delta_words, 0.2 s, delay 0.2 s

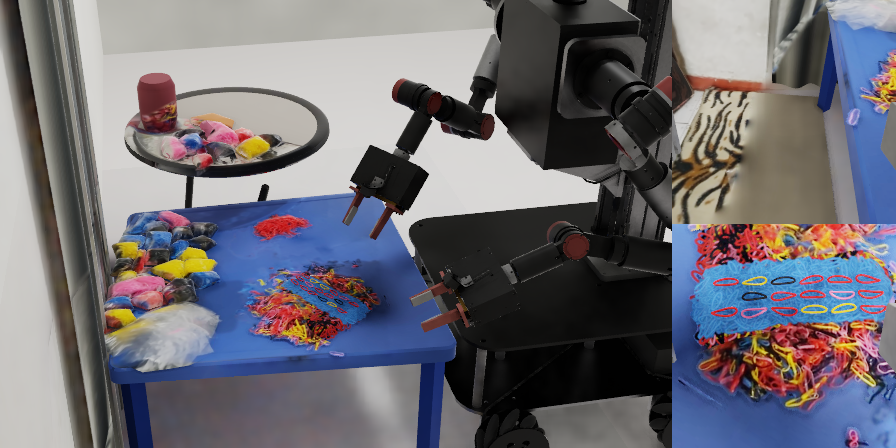R 53 970 1676, -49 74 -46, -69 0 73, 70. L 156 977 1380, -91 37 -17, -18 -1 98, 70. Camera 1118, 0 50 87, 100 0 0

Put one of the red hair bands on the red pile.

R left 25 down 42 near 76 tipnear 3 ccw 13 tipleft 2 close 28 L tipaway 0
